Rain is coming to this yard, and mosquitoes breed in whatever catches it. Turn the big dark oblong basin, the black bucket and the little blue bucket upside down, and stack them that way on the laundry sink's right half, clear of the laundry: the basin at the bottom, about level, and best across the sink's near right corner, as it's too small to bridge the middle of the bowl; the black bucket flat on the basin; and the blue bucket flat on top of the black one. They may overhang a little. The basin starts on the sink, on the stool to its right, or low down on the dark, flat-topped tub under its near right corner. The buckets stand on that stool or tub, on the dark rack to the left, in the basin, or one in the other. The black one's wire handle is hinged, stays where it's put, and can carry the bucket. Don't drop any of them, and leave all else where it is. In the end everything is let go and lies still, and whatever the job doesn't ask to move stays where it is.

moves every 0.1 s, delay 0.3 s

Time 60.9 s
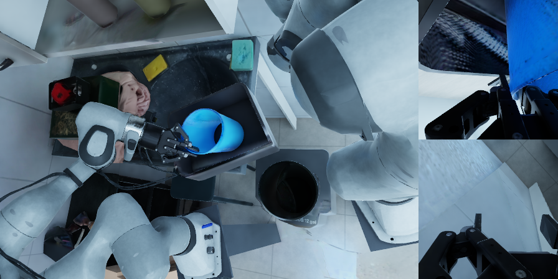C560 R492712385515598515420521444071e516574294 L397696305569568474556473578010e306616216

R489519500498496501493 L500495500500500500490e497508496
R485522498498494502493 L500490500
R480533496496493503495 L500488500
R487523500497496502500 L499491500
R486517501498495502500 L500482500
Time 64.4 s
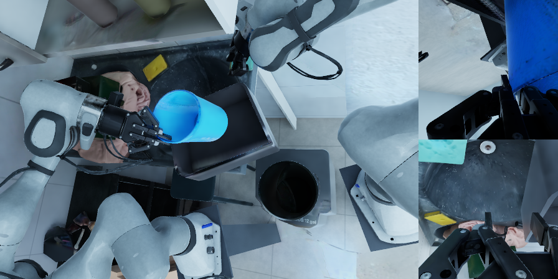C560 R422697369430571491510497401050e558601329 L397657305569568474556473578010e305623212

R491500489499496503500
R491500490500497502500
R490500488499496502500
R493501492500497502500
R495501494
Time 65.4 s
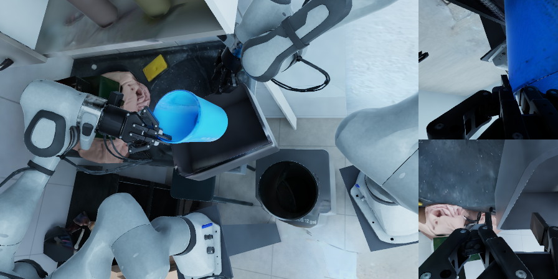C560 R412697357427565480523496403050e557608336 L397657305569568474556473578010e305623212

R498500498
hold
hold
hold
R500505500 L495499500
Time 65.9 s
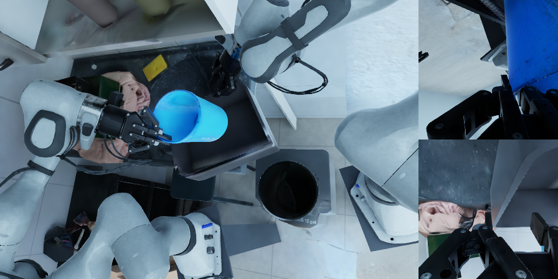C560 R410697355426564478525496403050e556610338 L397657305569568474556473578010e305623212

R500509500 L490498500499499500490
R496518499501501500500 L478496500498497500490
R491522498 L470494499497496500490
R487521496 L464493499497496500490
R487515498500501500500 L465494499498497501490
R488512498 L466496500498497501490
R493508499 L481498500
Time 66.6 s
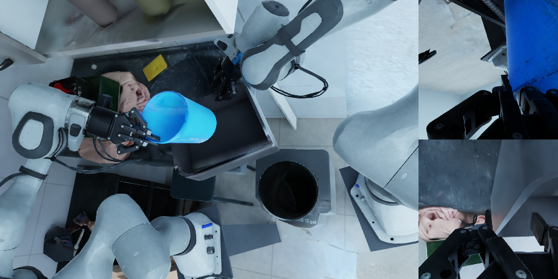C560 R408705354426564479524497403050e552612341 L385655305570567475552476582010e307623208

R494506499 L479499500498497500490
R495505500 L473500500498496501490
R493507498 L461498499498495501490
R493505499 L474499498498497501490
R496503500 L478501498498496501490
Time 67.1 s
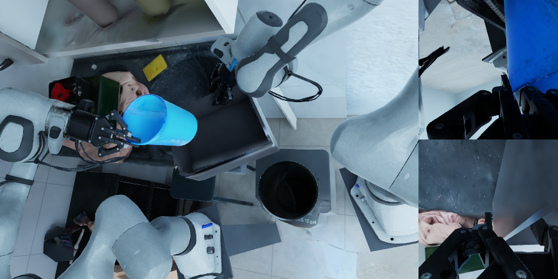C560 R404709354426565480524496403050e546613344 L371653305570567477547480586010e309623204

R499502500 L473503499498495501490
R499502499 L461501497498494501490
R499501499 L474501496498496500490
L479501497498496501490
L474502496498494501490
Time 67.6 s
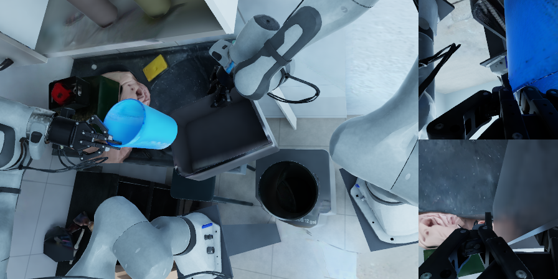C560 R402711353426564480524497403050e543614346 L354652304571568482539483591010e311623200

L462501491498493501490
L475501492499495500490
R500501500500500500460 L480500492498496501490
R500500500500500500460 L476499491497494501490
R500500500500500500460 L465498486497492501490
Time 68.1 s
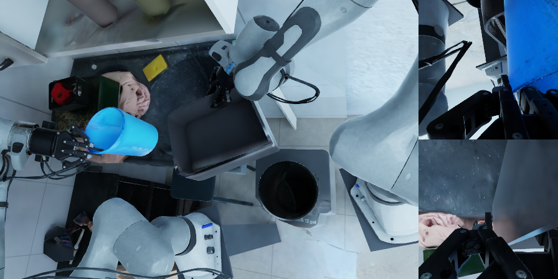C560 R402711353426564480523497403050e543614346 L340652300573568487530486594010e314623196

R500500500500500500464 L476499488499495501490
R500500500500500500475 L482499489499496501490
R500500500500500500485 L478497489498495501490
R500500499500500500491 L468495482499493501490
R500500500500500500491 L477497485500495500490e504505493
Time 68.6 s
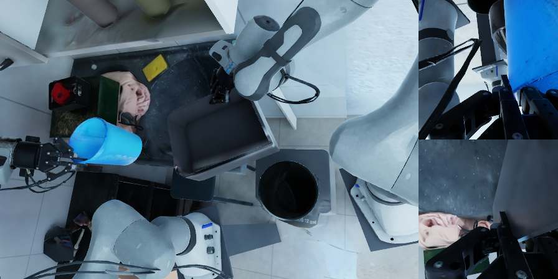C560 R402711353426564480523497403010e543614346 L328651295572569492520490597010e318624192

R500496500500500500491 L481498488501495501490
R500493500 L477498488501494501490
R500489500 L468496482502492501490
R500491500 L479498485501495500490
R501485500 L480501490503495500490
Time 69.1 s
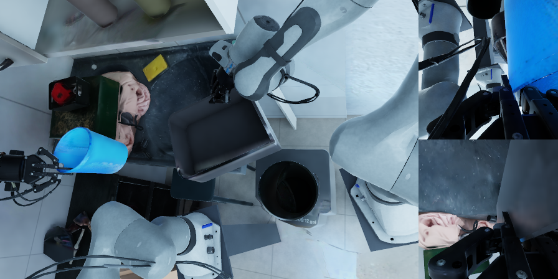C560 R401710353426564480524497403010e543614345 L315648288572570501509489599010e321624188

R500481500 L478502492504495501490
R501478501 L472501488505493501490
R502485500 L482502488504495500490
R501489499 L487503495503497500490
R500491500 L488504498503497500490
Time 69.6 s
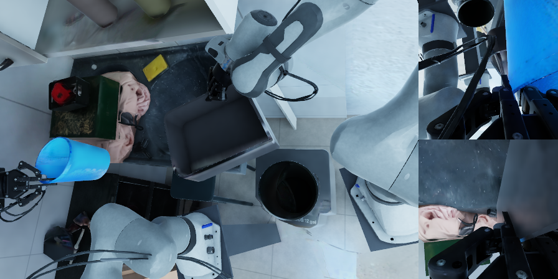C560 R401703353426564480524497403010e545611343 L302647281571569514498482598010e324627185

R500492501 L487504497503497500490
R500493501 L490503496502498500490
R500494500 L492503498502498501490
R500494500 L493502499
R501496500 L493503498502498500490
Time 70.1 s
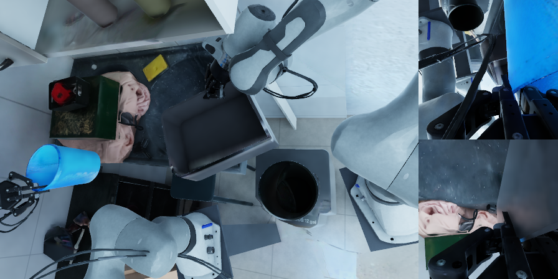C560 R401700353426564480524497403010e546609342 L296647278570568522492476597010e325630182

R501497501 L493503498502498500490e504499498
R501498501 L493504498502498500490e504498498
R500497500 L496503500
R500497500 L499502501
L500502503
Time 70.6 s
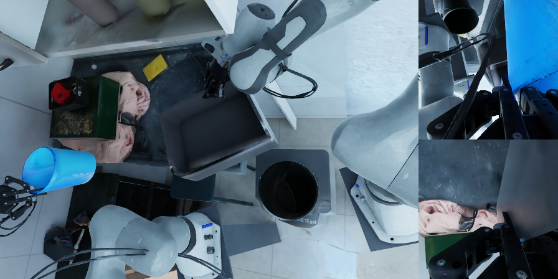C560 R402699353426564480524497403010e547609341 L292648276568568527490473596010e326631181

L499502502
L499502502
L499502502
hold
hold
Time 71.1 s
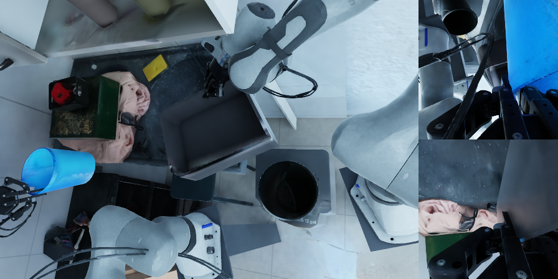C560 R402698353426564480523497403010e547609341 L292648276568568527490473596010e327630181

hold
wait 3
R501501499498499500491
R503502498497499499491
R508502495493497498491
R511503493491496497491
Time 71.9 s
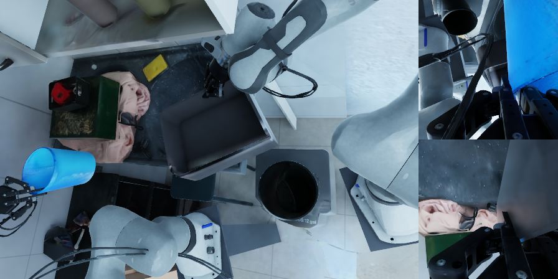C560 R402698353426565479524496403010e548609341 L292648277568568527490473596010e327630181

R516504489487494496491
R518505487486493495491
R519504483484491494491
R519504484484491494491
R519504482484491493491
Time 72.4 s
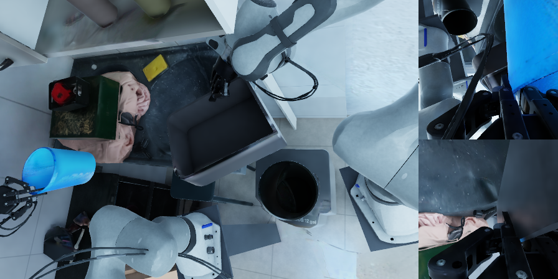C560 R409701348434564462530476408010e553613341 L292648277568568527490473596010e326630181

R519506482485492492491
R519506480485492491491
R518506480485492490491
R519507480485492490491
R520507481486492490491
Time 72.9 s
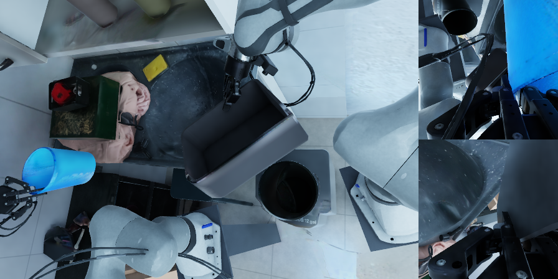C560 R420703338450558436537447424010e556618343 L292648277568568527490473596010e326630181

R522506480486492489491
R522506480486492489491
R524506482486492489491
R526507483486492488491
R528505484486492488491
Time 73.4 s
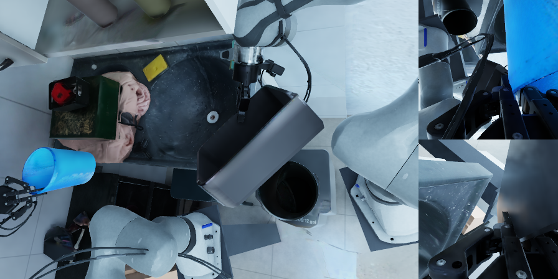C560 R431706327471547417533423445010e551620346 L292648277568568527490473596010e326630181

R528504485486493488491
R529503487486493488491
R530502489486493488491
R529500492486494487491
R528498494485494487491
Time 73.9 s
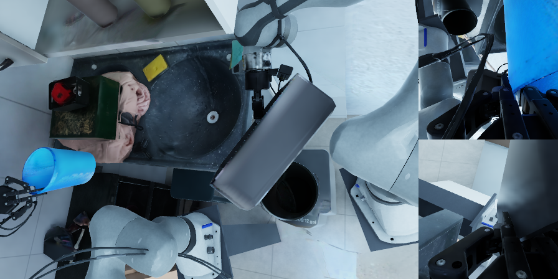C560 R446709318492529405519407470010e546623349 L292648277568568527490473596010e326630181

R526495496485495488491
R524493497484495488491
R519491499485496488491
R516489500484496488491
R509488501484498488491
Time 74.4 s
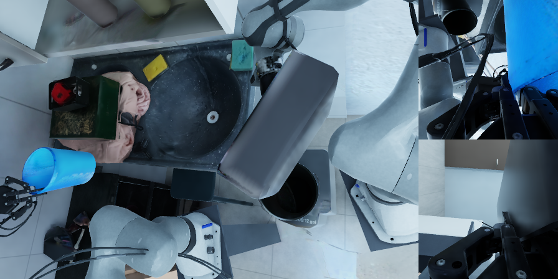C560 R460707314505504400498400496010e542628352 L292648277568568527490473596010e326630181

R507486502484498488491
R500486502484499488491
R496484503484499489491
R489486502484500489491
R487486501484501488491
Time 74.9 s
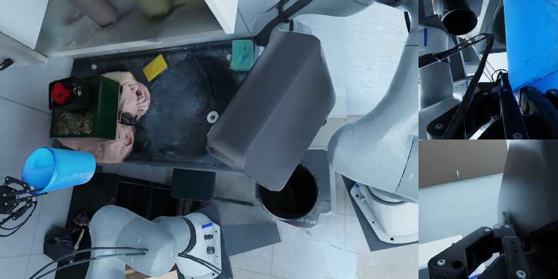C560 R465700315506475403477406523010e539635355 L292648277568568527490473596010e326630181

R482488500484502488491
R481489499484502488491
R477492497485503488491
R475494495485504488491
R474498492486505487491
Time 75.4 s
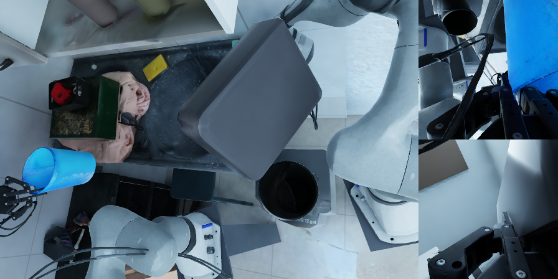C560 R456693315496448415459423549010e535641357 L292648277568568527490473596010e326630181

R473500491486505487491
R474505489487506487491
R474508487488506488491
R476514484489507487491
R476517483489508487491
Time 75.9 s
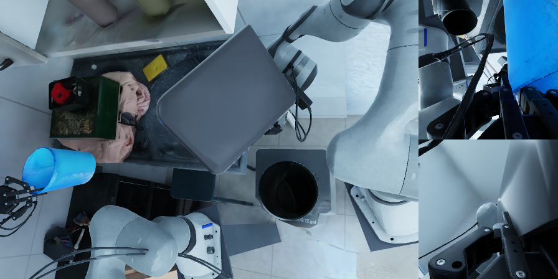C560 R441691312474432432449450570010e533647357 L292648277568568527490473596010e326630181

R479521482490509487491
R481523482491510488491
R490515487495506493491
R493513488496505495491
R493514490497505494491
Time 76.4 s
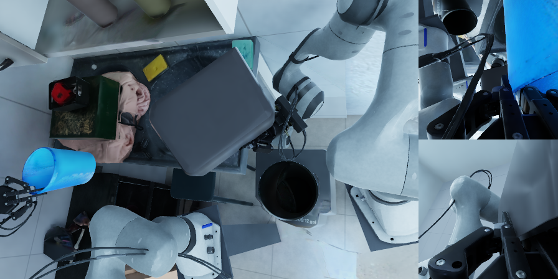C560 R428701305448430452452478585010e531652358 L292648277568568527490473596010e326630181

R492518486496506493491
R497511488497504497491
R497509493498503497491
R498508494499503497491e492501501
R498508491499503498491e490501501
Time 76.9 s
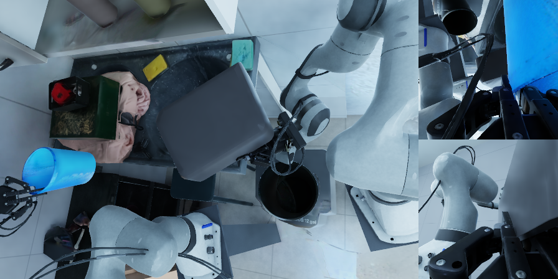C560 R424708300436432463458489590010e531657358 L292648277568568527490473596010e326630181

R499507491499502499491
R499506493499502499491
R501505496
R501505495500502499491
R500505494500502498491e492499500
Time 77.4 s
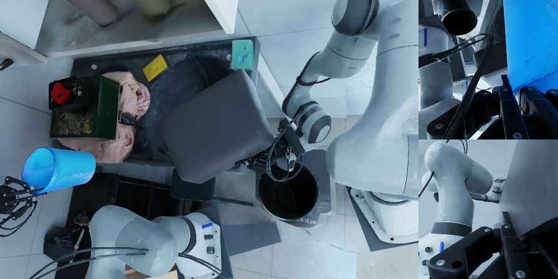C560 R421711298432435468462494592010e529659358 L292648277568568527490473596010e326630181

R500505494e490498501
R502502494
R502500497
R503500498
R504500498
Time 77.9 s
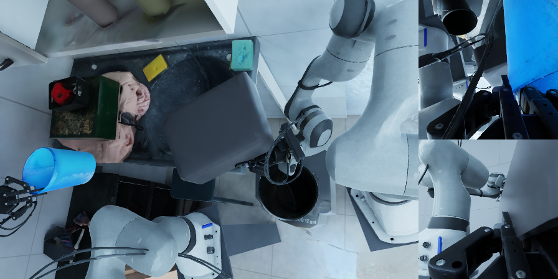C560 R420713297429436470464497593010e527660358 L292648277568568527490473596010e326630181

R504500497
R504500497
R503500497
R501500499
hold
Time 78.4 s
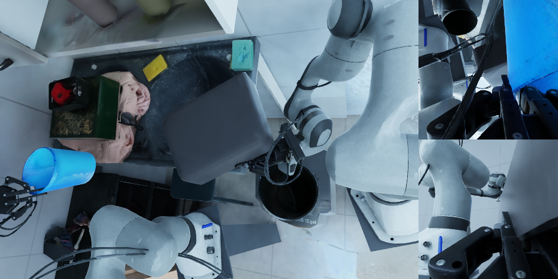C560 R421713297429436470464496593010e526660358 L292648277568568527490473596010e326630181

hold
R499503500
R498506502
R496513504499500500491
R495519505498500500491
R496522504e485516498
R498521502499500500491e482513498
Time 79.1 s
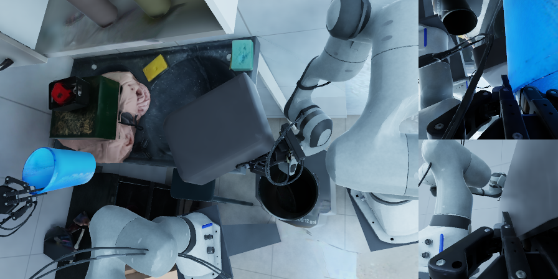C560 R420716297429436470464496593010e525662358 L292648277568568527490473596010e326630181

R498515501
R497512500
R500507501
R501505502e490501499
Re489497500
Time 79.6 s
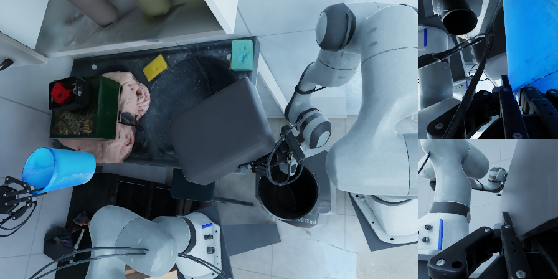C560 R419725298429436470463497593010e519667357 L292648277568568527490473596010e326630181

R499502500
R498501499499500499521
R500500501499501500521
R500501502499501500520
R499504500500500499510
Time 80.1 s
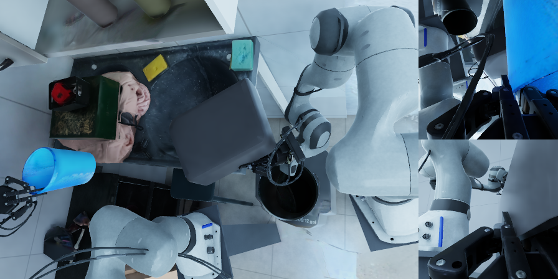C560 R419726298429436470464497593010e516668357 L292648277568568527490473596010e326630181

R499503499
hold
hold
hold
hold
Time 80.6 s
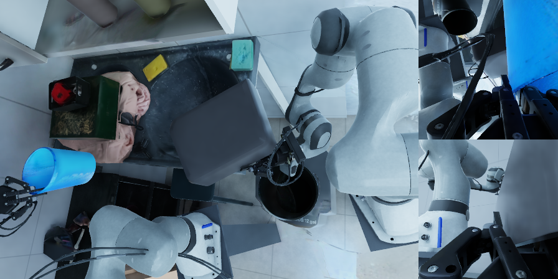C560 R419726298429436471464497593030e517668357 L292648277568568527490473596010e326630181

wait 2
R503502502
R506505503
R513511506
R516513506e495503499
R513510505e491501499
R508508503
R505507502
R508507504
R509506503e493500499
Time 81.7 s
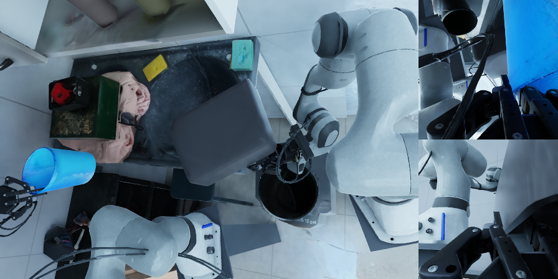C560 R425731300429436471464497593030e517670356 L292648277568568527490473596010e326630181

R506504503e490499499
R503503502
R502503501
R505504503
R506504503
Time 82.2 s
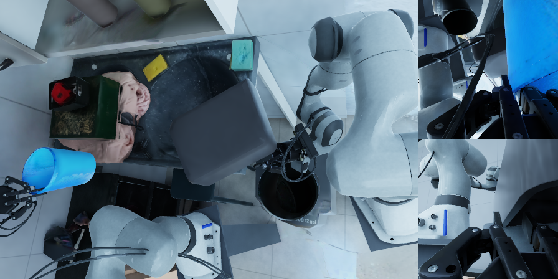C560 R428734302429435471464498593030e515671356 L292648277568568527490473596010e326630181

R504502502e492498499
R501500500e491497499
hold
hold
R501499502
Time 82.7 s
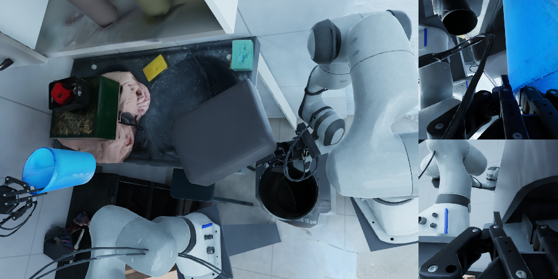C560 R430736303429435472464498593030e514672356 L292648277568568527490473596010e326630181

R501499502
hold
hold
hold
hold
